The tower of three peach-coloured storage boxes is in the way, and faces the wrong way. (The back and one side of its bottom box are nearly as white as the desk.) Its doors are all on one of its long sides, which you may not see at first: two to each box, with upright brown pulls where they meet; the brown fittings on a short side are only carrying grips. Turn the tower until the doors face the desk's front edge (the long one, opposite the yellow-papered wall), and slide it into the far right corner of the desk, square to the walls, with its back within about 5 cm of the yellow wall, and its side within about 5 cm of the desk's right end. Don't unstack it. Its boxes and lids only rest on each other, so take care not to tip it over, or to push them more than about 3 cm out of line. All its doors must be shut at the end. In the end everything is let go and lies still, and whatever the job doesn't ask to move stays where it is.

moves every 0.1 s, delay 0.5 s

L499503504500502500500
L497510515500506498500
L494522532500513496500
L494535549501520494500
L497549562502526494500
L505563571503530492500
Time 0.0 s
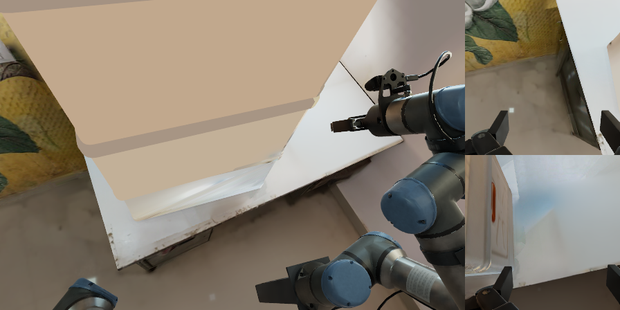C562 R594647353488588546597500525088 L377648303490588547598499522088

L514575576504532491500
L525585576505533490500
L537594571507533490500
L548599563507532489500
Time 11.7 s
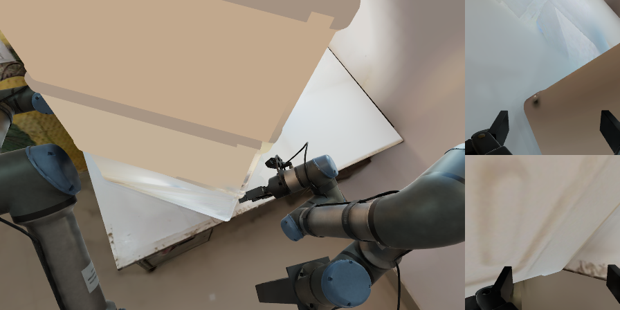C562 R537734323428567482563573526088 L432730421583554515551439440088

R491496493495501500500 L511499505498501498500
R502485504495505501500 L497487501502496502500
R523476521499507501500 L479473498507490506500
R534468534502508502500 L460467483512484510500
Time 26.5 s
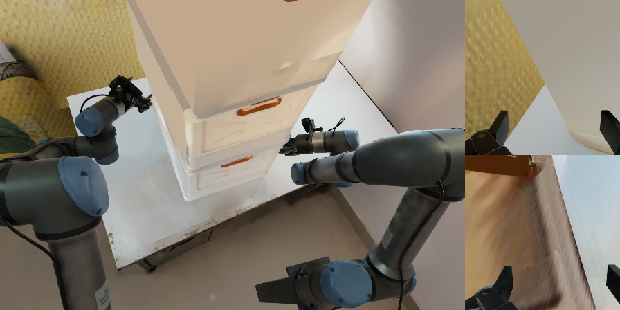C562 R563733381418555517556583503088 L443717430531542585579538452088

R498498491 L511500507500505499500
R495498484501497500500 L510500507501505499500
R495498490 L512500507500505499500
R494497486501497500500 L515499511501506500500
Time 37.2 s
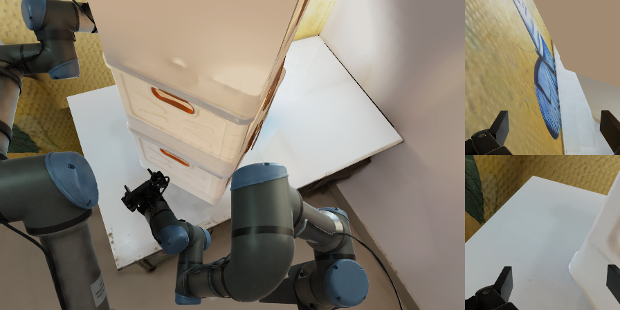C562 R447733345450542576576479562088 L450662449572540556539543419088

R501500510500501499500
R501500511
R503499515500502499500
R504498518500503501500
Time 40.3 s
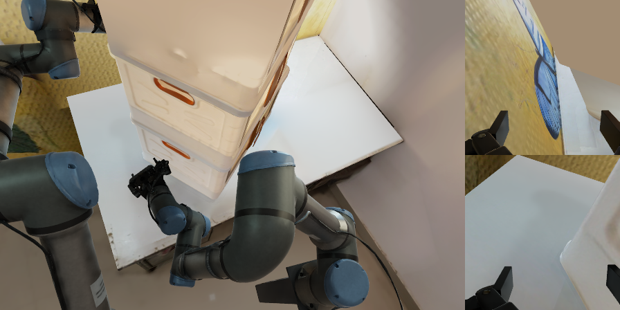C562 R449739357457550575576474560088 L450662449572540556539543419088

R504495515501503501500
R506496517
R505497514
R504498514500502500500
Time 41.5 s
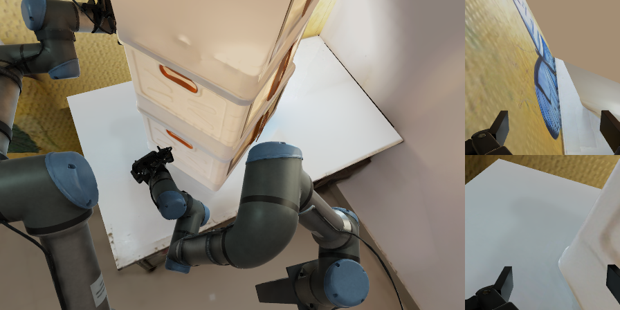C562 R452735369461550578579475556088 L450662449572540556539543419088

R505498513500502500500
R505498514
R507497518501503500500
R507498519
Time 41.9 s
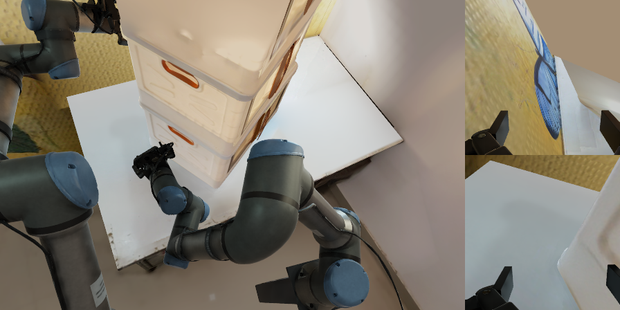C562 R453735374463549579581475553088 L450662449572540556539543419088

R507498519501503500500
R506498514
R506498513500502500500
R507498514500502500500
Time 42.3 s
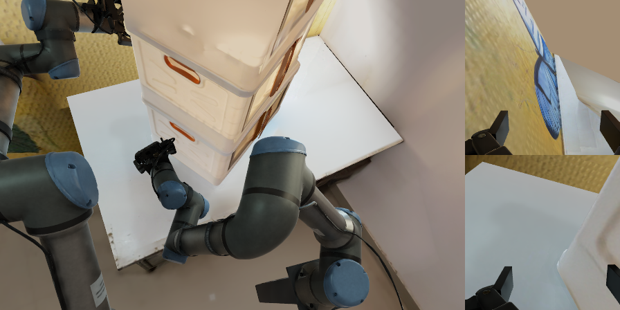C562 R454734377464549579582475552088 L450662449572540556539543419088

R508497519500503501500
R508497519501503501500
R508498518
R507499515501502500500
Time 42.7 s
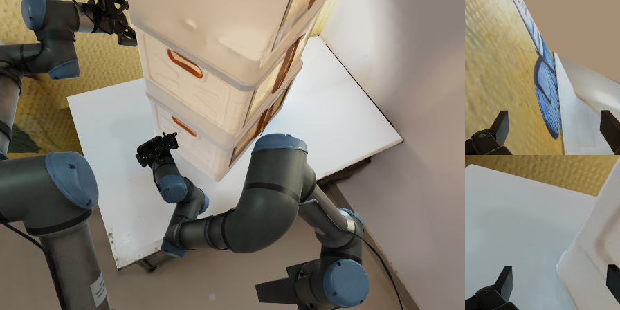C562 R455733383466548581583475550088 L450662449572540556539543419088

R507498515
R507498515500503500500
R509498518500503500500
R509498517500503500500
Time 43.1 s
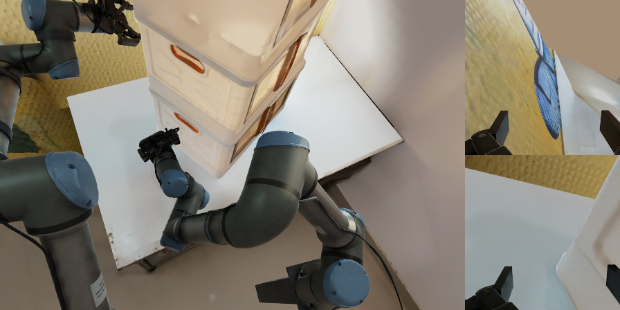C562 R457732388467547582585476548088 L450662449572540556539543419088

R511497523500504500500
R509498515
R507498515501502500500
R508498516
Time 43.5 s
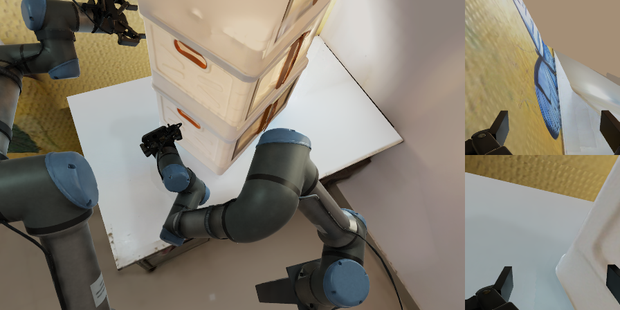C562 R459732392469547582585476546088 L450662449572540556539543419088

R509498518501503500500
R510498518
R509498517500503500500
R509498515
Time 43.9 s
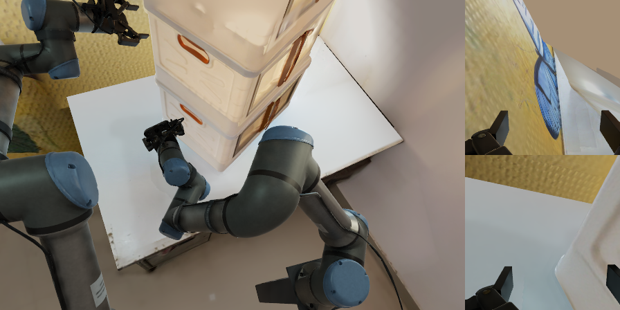C562 R461731397471547583587476544088 L450662449572540556539543419088

R511497520500503501500
R510498516
R509498517501503500500
R510498517
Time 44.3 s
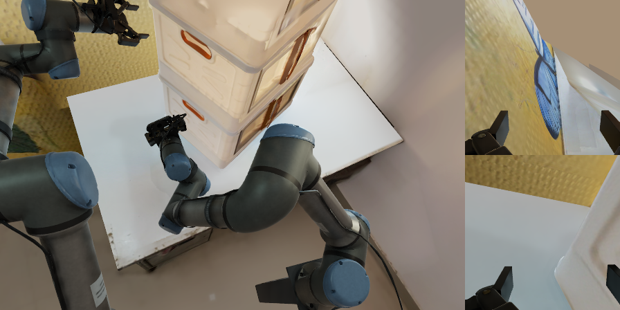C562 R463730402473547584588476542088 L450662449572540556539543419088

R509498517501503500500
R509498514
R509499514
R510498515500502500500
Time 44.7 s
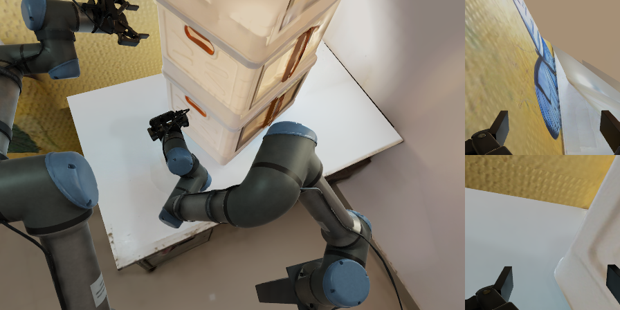C562 R465729407474546585589477540088 L450662449572540556539543419088

R511498518
R512498518500503500500
R514497525500504500500
R510499514501503500500
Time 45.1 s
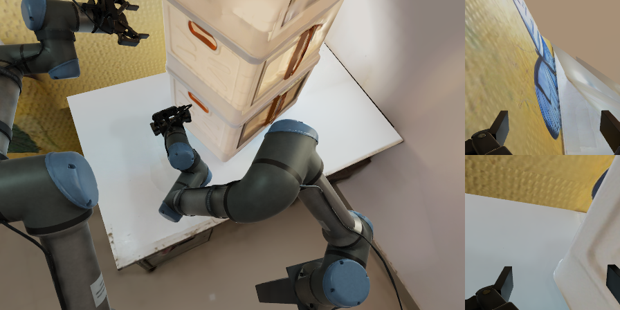C562 R467729412476546586590477538088 L450662449572540556539543419088

R509498514
R511498514501502500500
R512498518500503500500
R511498517500503500500
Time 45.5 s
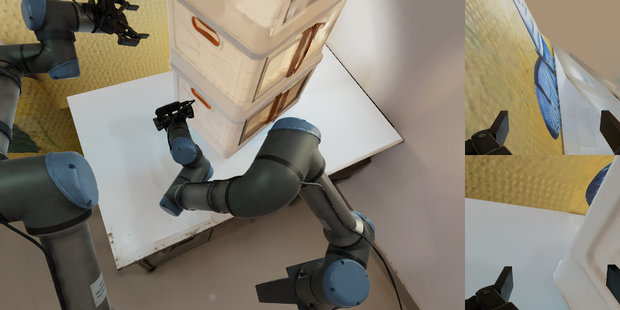C562 R470728417478546586591477536088 L450662449572540556539543419088

R512498517
R510498513501502500500
R510499513
R510498514501503500500
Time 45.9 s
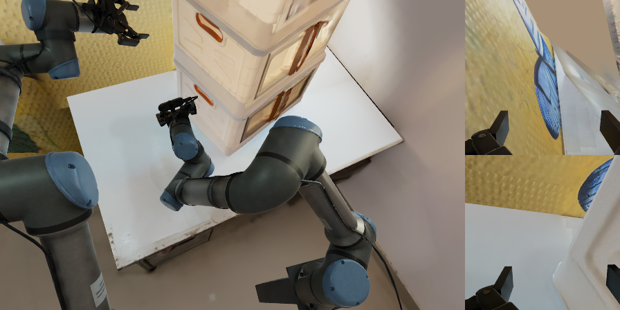C562 R472727421479545587591477534088 L450662449572540556539543419088

R513498516
R513498517500503500500
R513498516
R510498514500502500500
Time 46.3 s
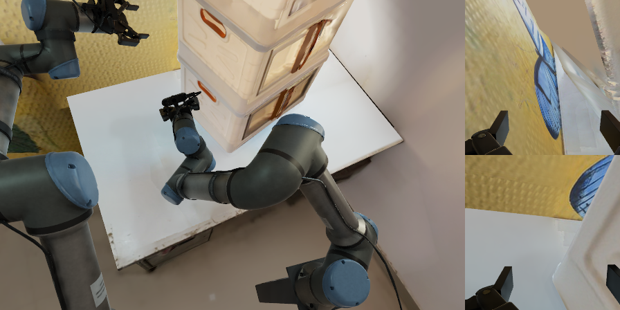C562 R474727426481544588592477532088 L450662449572540556539543419088

R510498513500502500500
R511498514501503500500
R513498516
R514498516501503500500
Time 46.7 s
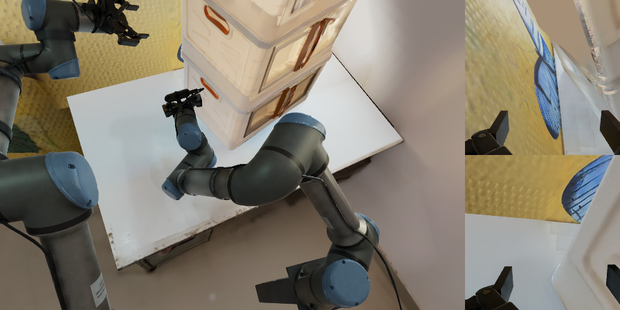C562 R478726432483544588593477529088 L450662449572540556539543419088

R513498516
R511498513
R511498513500502500500
R512499513
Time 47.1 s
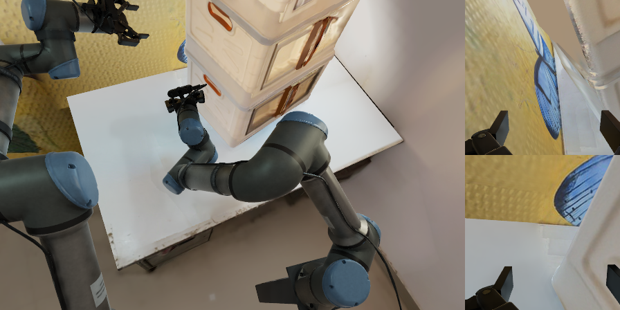C562 R480725435485544589594477527088 L450662449572540556539543419088

R513498515500503501500
R514498515
R519497522501503501500
R519497522501503501500
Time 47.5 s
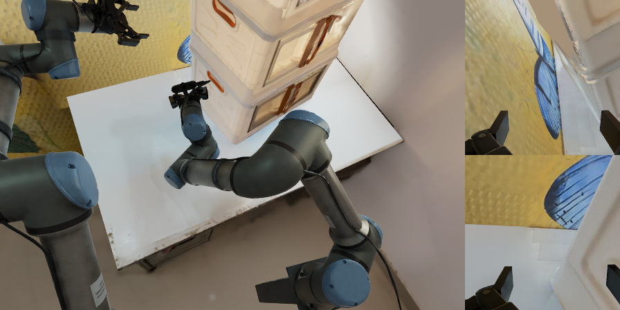C562 R483724439486543589594477526088 L450662449572540556539543419088

R515500515
R522495526501504500500
R514498516
R513498515500503500500
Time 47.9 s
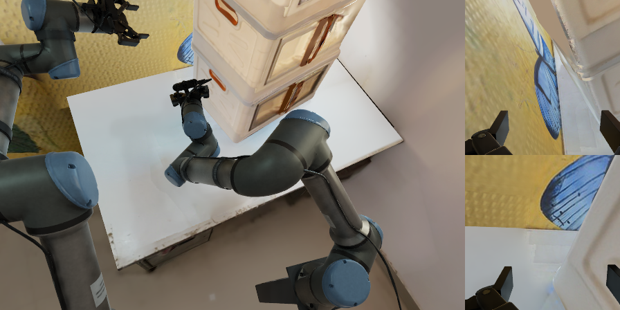C562 R486724443487543589595478524088 L450662449572540556539543419088

R515498515
R512499512
R513499512501502500500
R513498513
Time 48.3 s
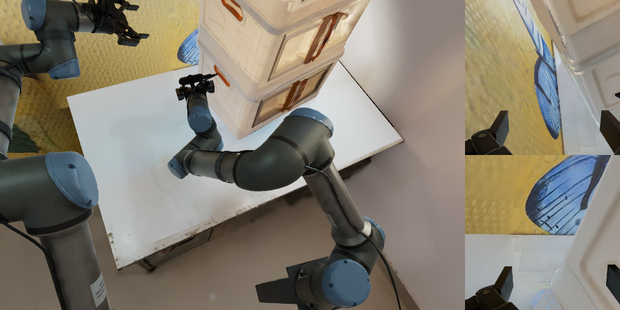C562 R490723449490543590595478521088 L450662449572540556539543419088

R515498514501503500500
R516497515
R514498514
R513498512500502500500
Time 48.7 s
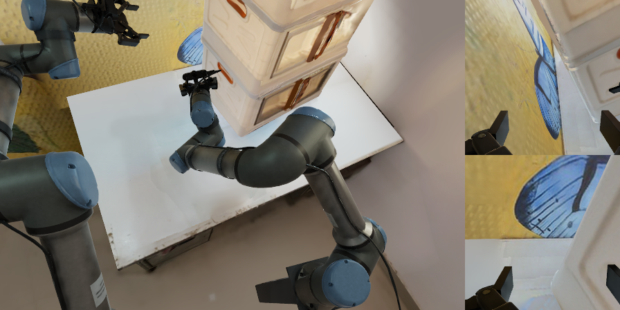C562 R493722453491542590596479519088 L450662449572540556539543419088

R513499512
R513499512501502500500
R515498514
R516498514501503500500
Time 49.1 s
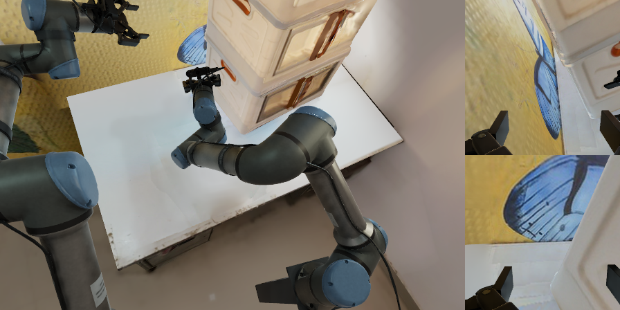C562 R497722457493542591596479517088 L450662449572540556539543419088

R515498514
R513498512
R514498511500502500500
R514498512
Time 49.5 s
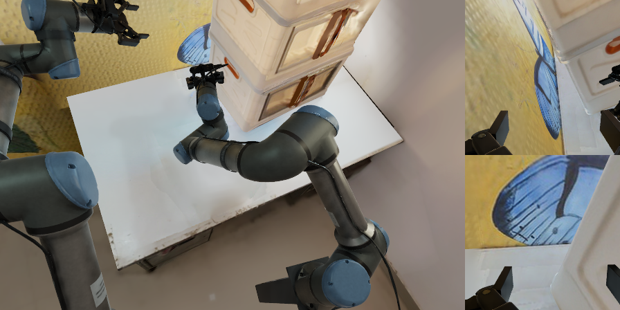C562 R500721461494541591596479516088 L450662449572540556539543419088

R516498513500502500500
R516498514501502500500
R516498513
R519498517501503500500
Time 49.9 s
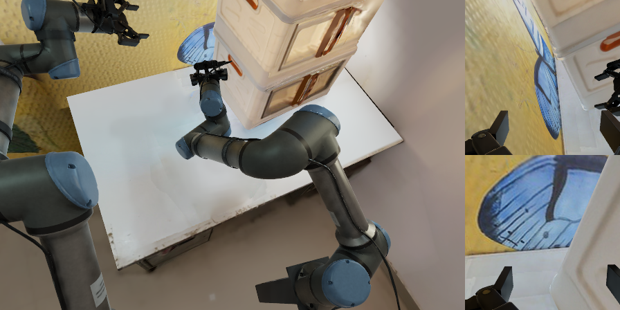C562 R504720465496541591597479514088 L450662449572540556539543419088

R515499512
R513499512
R516498513500502500500
R517498514
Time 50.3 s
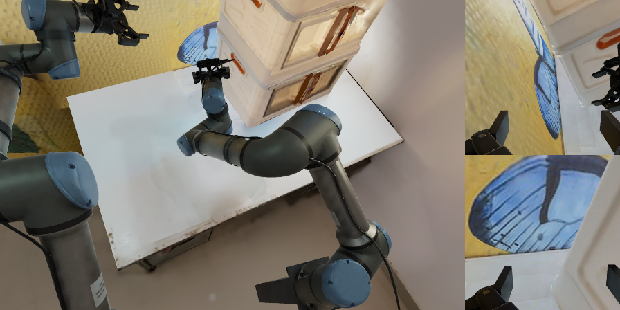C562 R507720468497540591597479512088 L450662449572540556539543419088

R516498513500503500500
R514499511
R514498511
R515498511501502500500
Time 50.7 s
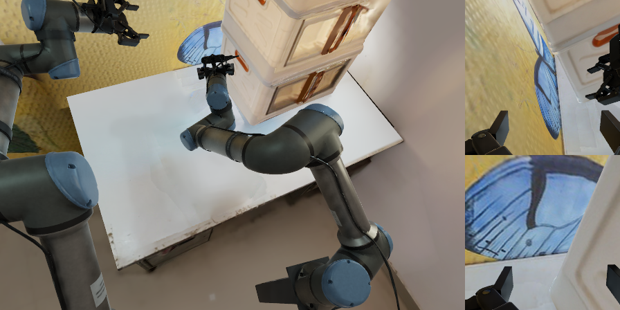C562 R512719473499540592597479510088 L450662449572540556539543419088

R517498513
R517498512501502500500
R517498512500502500500
R515499510
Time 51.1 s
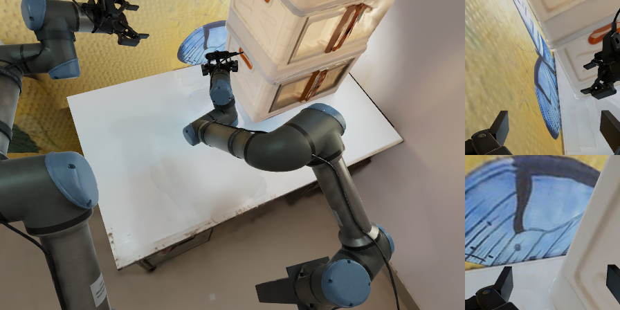C562 R515718476500540592598480508088 L450662449572540556539543419088

R515499510500502500500
R515498510
R517498512501502500500
R518498512
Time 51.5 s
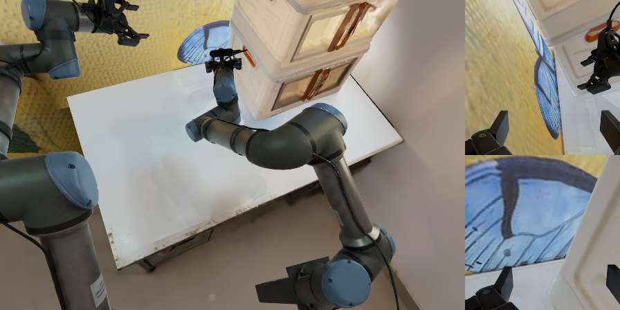C562 R519718480502539592598480507088 L450662449572540556539543419088

R517498512501503500500
R515498510
R515499511
R516499511
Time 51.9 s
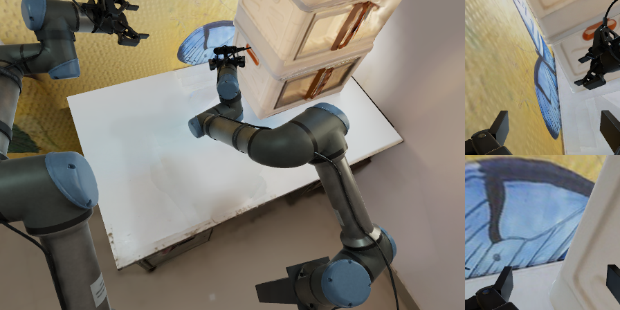C562 R523717484503539592598480505088 L450662449572540556539543419088

R518498512500502500500
R523496516
R525497518501503500500
R517499511
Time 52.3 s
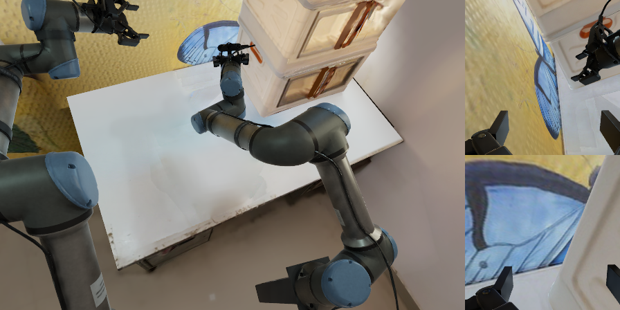C562 R527716486505538592598480503088 L450662449572540556539543419088

R514499509
R516499509
R519498511500502500500
R519498512
